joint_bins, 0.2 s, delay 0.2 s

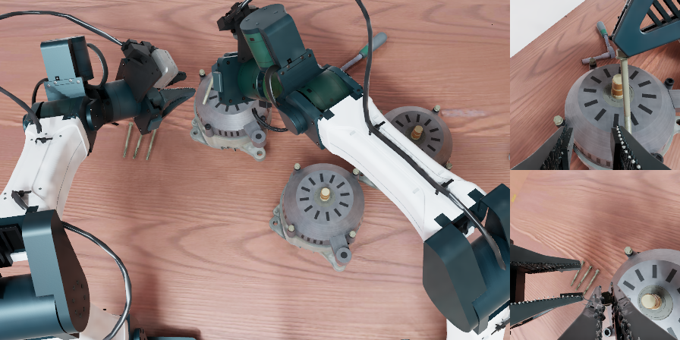R joints 39 112 94 -20 -14 27, 415 123 222, 47 67 -58, 46 -75 -49, 8. L joints 9 96 63 -19 55 50, 409 185 188, 50 -73 -46, -85 -52 -9, 23. Camera -3 1 921, 35 8 -93, 5 -100 -7

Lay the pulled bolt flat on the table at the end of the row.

126 132 133 128 125 136 7 128 122 113 154 130 107 65
